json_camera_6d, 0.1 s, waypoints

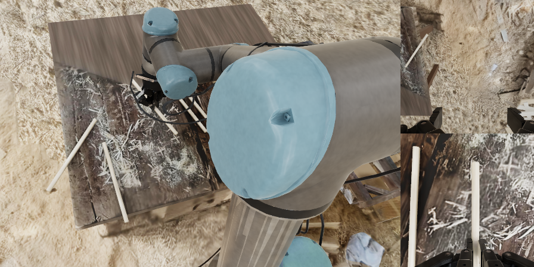R -142 -88 863, -19 49 85, -75 48 -45, 11. L -491 -13 275, -33 1 94, -91 24 -32, 87. Camera 763, 19 -49 -85
{"right": {"position": [-0.142, -0.088, 0.863], "rotation": [0.629, 0.727, -0.273, -0.753, 0.483, -0.447], "gripper": 0.011}, "left": {"position": [-0.491, -0.013, 0.275], "rotation": [0.234, 0.970, 0.070, -0.915, 0.244, -0.322], "gripper": 0.087}}

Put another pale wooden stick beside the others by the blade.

{"right": {"position": [-0.070, -0.096, 0.889], "rotation": [0.590, 0.751, -0.296, -0.784, 0.445, -0.433], "gripper": 0.000}, "left": {"position": [-0.491, -0.013, 0.275], "rotation": [0.234, 0.970, 0.070, -0.915, 0.244, -0.322], "gripper": 0.087}}
